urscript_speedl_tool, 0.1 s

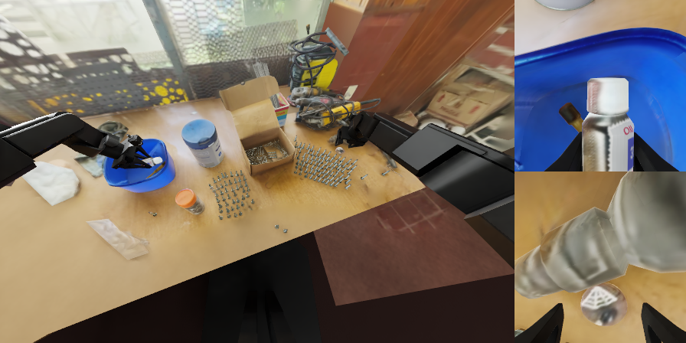R 414 528 455, 3 99 16, 99 0 -17, 59. L -424 474 314, 47 88 11, 19 3 -98, 33. Base. Camera 568, 1 87 50, 100 -1 0

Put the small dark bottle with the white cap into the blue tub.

speedl(in_tool([0.000, 0.008, 0.033, 0.00, 0.00, 0.00]), a=5) # right
rq_move(105) # right
speedl(in_tool([-0.051, 0.007, 0.070, -0.02, -0.02, -0.02]), a=5) # left
rq_move(255) # left
set_base([0.000, 0.000, 0.00])
